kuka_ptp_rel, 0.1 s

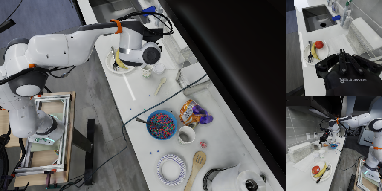R joints 17 16 0 -99 52 123 85, 633 339 254, 6 72 -69, 100 -9 -1, 4. Camera 553 -354 1067, 2 44 -90, 100 -7 -1

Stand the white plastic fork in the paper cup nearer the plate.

PTP_REL {A1 0.07, A2 0.78, A3 0.08, A4 -0.90, A5 0.98, A6 1.11, A7 -1.59}
GRIP(0.1)
